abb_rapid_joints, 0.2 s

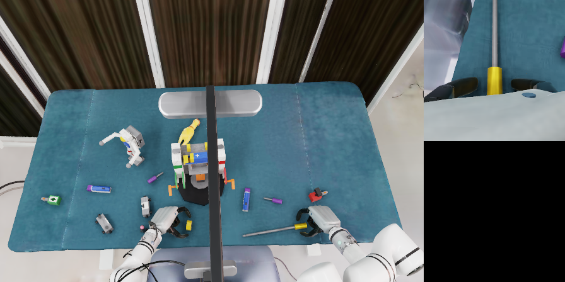R joints 22 -81 -19 -71 -83 69 22, 277 -331 11, -7 68 -73, 99 10 1, 42, tips -11 94 126, -26 127 150, -24 69 86, -40 74 74, -55 78 62. L joints 17 -124 -50 -91 -47 4 181, 303 74 16, -12 -70 -71, 99 -16 -1, 60, tips -11 85 132, 2 137 152, 10 72 83, 28 75 80, 45 79 71. Camera -43 0 1238, 49 -2 -87, -6 -100 -1
T_ROB_R: MoveAbsJ [21.8,-81.1,-18.6,-70.9,-82.7,68.9,22.3], vmax, fine, tool0;
T_ROB_R: g_MoveTo 42.3;
T_ROB_R: Set_thumb [-10.8,94.0,125.7];
T_ROB_R: Set_index [-25.8,127.3,149.6];
T_ROB_R: Set_middle [-23.9,68.8,85.9];
T_ROB_R: Set_ring [-39.5,74.4,73.5];
T_ROB_R: Set_little [-55.4,77.6,62.1];
T_ROB_L: MoveAbsJ [16.5,-124.3,-49.9,-90.8,-47.5,3.6,180.6], vmax, fine, tool0;
T_ROB_L: g_MoveTo 60.2;
T_ROB_L: Set_thumb [-11.0,84.8,132.1];
T_ROB_L: Set_index [2.2,137.2,151.9];
T_ROB_L: Set_middle [10.2,72.4,83.3];
T_ROB_L: Set_ring [28.4,75.3,79.8];
T_ROB_L: Set_little [45.0,79.3,70.7];

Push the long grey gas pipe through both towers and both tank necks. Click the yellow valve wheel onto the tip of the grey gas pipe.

T_ROB_R: MoveAbsJ [21.6,-81.6,-18.3,-70.9,-82.2,68.7,21.8], vmax, fine, tool0;
T_ROB_R: g_MoveTo 0.0;
T_ROB_R: Set_thumb [-8.1,100.1,116.0];
T_ROB_R: Set_index [-25.5,114.9,146.8];
T_ROB_L: MoveAbsJ [16.8,-125.2,-49.8,-90.6,-47.0,3.7,180.9], vmax, fine, tool0;
T_ROB_L: g_MoveTo 17.5;
T_ROB_L: Set_thumb [-12.1,93.0,122.9];
T_ROB_L: Set_index [2.8,124.0,150.6];
